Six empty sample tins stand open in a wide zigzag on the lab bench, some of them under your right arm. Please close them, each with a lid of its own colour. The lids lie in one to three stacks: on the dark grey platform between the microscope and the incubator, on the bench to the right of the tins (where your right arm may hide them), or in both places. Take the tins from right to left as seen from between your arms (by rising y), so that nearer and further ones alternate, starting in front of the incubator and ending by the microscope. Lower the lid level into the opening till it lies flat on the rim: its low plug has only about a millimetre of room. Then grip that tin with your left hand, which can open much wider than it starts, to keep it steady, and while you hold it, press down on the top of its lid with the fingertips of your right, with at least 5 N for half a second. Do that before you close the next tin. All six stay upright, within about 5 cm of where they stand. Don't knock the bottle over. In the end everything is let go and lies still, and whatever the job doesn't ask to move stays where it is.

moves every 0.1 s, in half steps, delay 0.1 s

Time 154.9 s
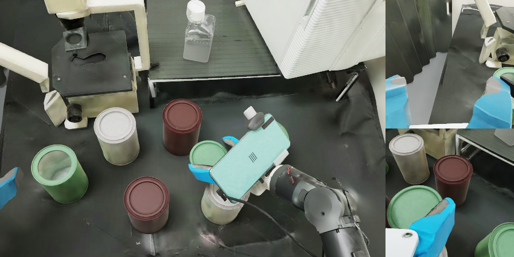C561 R518678331445562556572501569082 L400683314473552581595500531094

R432492510505480503500
R424494508505478503500
R411494506505476503500
R431494507505482503500
R431494507505482503500
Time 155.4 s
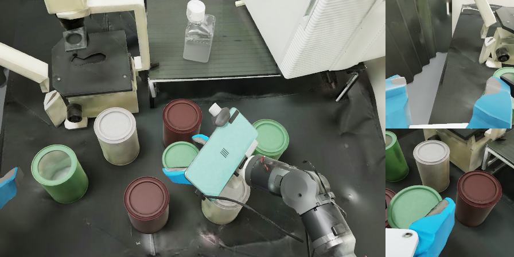C561 R503679330436562545558502581082 L400683314473552581595500531094

R422494507505480503500
R411496506505478503500
R429494506505484503500
R429496506505484503500
R422496507505482503500
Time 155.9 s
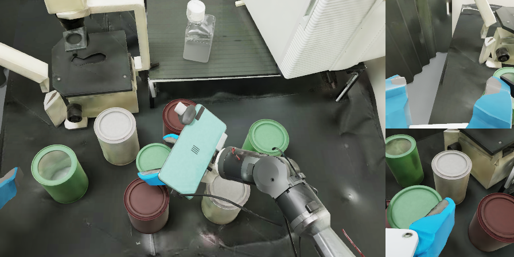C561 R487681329430562534545501589082 L400683314473552581595500531094

R410496505504480502500
R429496506503486504500
R427496505503486504500
R423496505504486505500
R410496503505482503500
